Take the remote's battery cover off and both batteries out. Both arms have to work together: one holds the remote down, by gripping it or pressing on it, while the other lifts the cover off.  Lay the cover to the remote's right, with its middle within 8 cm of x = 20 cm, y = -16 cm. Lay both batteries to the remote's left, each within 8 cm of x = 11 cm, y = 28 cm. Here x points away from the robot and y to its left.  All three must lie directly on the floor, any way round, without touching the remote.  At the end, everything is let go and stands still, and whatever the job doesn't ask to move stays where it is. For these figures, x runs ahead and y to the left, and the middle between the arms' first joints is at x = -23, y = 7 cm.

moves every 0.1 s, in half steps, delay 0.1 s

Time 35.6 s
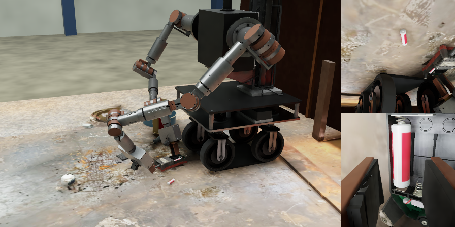C520 R506726704528589465445545571023e469638802 L473700617539580547428494570072e516613590

R504520491
R505518493
R505514495
R506510497
R504506497
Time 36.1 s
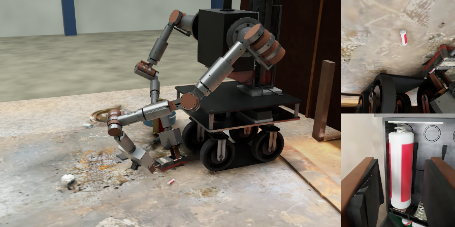C520 R507731702528589465444545570023e472639800 L473700617539580547428494570072e516613590

hold
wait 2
R500502500
R500504500
R500504500
R500506500
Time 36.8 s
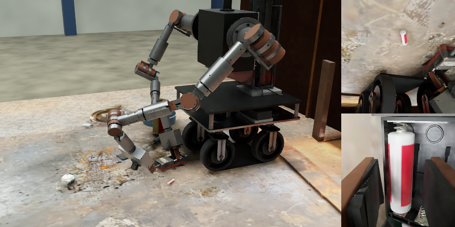C520 R507732702528589465444545570023e472639799 L473700617539580547428494570072e516613590

R500504500
R500504500
R498504500500500500493
R498502502500500500493
R498502502
